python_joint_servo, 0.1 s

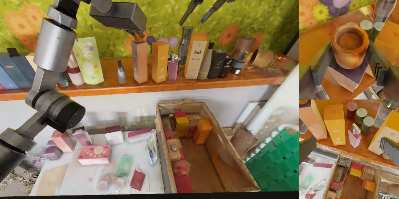R joints 25 81 45 -61 65 107 24, 607 -145 639, 62 25 -74, 37 -93 0, 75. L joints -12 118 -74 -50 -15 94 -16, 715 38 569, 71 -38 -59, -47 -88 0, 36. Torso joints 656. Base. Head 0 41. Camera 143 -1 724, 75 -1 -67, -2 -100 0
right.servo_j([0.430, 1.408, 0.782, -1.061, 1.131, 1.869, 0.424])
right.gripper.move(0.075)
left.servo_j([-0.210, 2.051, -1.297, -0.866, -0.267, 1.642, -0.285])
left.gripper.move(0.036)
torso.move(0.656)
base.move(0.000, 0.000, 0.000)
head.move(0.000, 0.720)

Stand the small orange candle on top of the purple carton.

right.gripper.move(0.074)
left.gripper.move(0.055)
head.move(0.000, 0.717)
